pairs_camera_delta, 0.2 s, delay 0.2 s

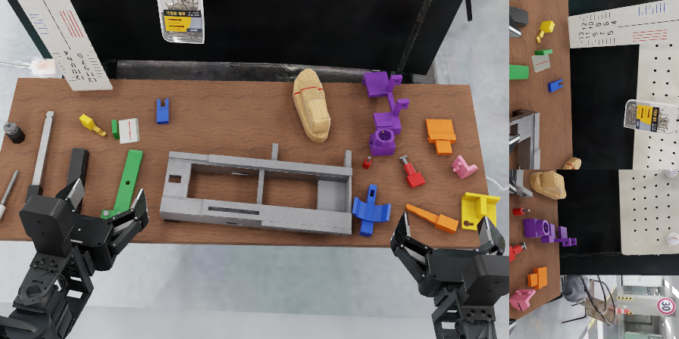R 267 60 797, 4 -82 57, 100 5 1, 107. L -206 29 809, 21 -70 68, 98 15 -15, 89. Camera 936, 0 -42 -91

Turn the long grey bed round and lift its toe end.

R: position x=-22 y=-13 z=-8 rotation rx=-12.1 ry=-3.2 rz=-13.2 grip=-9 | L: position x=-51 y=+25 z=+3 rotation rx=-15.9 ry=-5.6 rz=-2.9 grip=-36
